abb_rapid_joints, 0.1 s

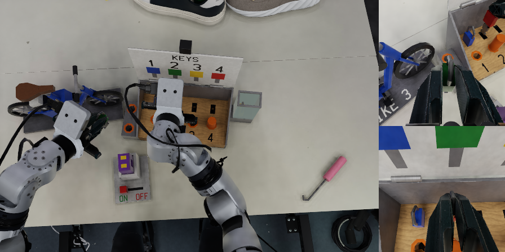R joints -58 -3 19 12 69 48 -78, 410 -20 109, 82 -11 -56, -13 -99 0, 4. L joints -40 62 -7 -17 -73 67 -2, 346 135 146, 68 -46 -57, -56 -83 0, 12. Camera 133 -46 835, 27 -1 -96, -3 -100 0
T_ROB_R: MoveAbsJ [-57.9,-2.9,19.5,11.5,69.1,47.8,-78.2], vmax, fine, tool0;
T_ROB_R: g_MoveTo 4.0;
T_ROB_L: MoveAbsJ [-40.0,61.7,-6.9,-17.2,-72.7,67.0,-1.7], vmax, fine, tool0;
T_ROB_L: g_MoveTo 11.7;

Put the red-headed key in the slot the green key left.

T_ROB_R: MoveAbsJ [-60.1,-0.7,14.0,10.3,69.8,53.6,-81.7], vmax, fine, tool0;
T_ROB_R: g_MoveTo 0.0;
T_ROB_L: g_MoveTo 0.0;
